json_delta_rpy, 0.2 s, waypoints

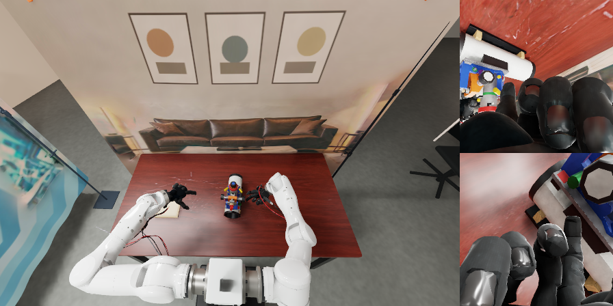R 477 -103 165, -25 96 8, 18 -4 98, 46, tips -61 -126 167, -33 -178 166, -30 -151 102, -14 -149 95, -2 -130 70. L 412 254 246, -14 -40 -91, 94 -34 1, 74, tips -58 112 204, -35 196 198, -1 133 118, 2 131 100, 14 126 83. Camera -71 -30 1282, 63 4 -77, 4 -100 -2

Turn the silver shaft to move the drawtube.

{"right": {"position": {"x": 3.1, "y": -17.3, "z": 4.5}, "rotation": {"roll": -1.3, "pitch": -6.0, "yaw": 3.0}, "grip": 0.51, "thumb": {"thumb_x": 0.4, "thumb_y": -0.3, "thumb_z": 0.1}, "index": {"index_x": 0.4, "index_y": 0.6, "index_z": -0.2}, "little": {"little_x": -0.1, "little_y": 0.0, "little_z": -0.3}}, "left": {"position": {"x": 0.0, "y": -0.2, "z": -0.1}, "grip": 0.81, "thumb": {"thumb_x": 0.7, "thumb_y": 0.2, "thumb_z": 0.1}, "ring": {"ring_x": -0.1, "ring_y": 0.0, "ring_z": -0.2}, "little": {"little_x": 0.1, "little_y": -0.1, "little_z": 0.2}}}
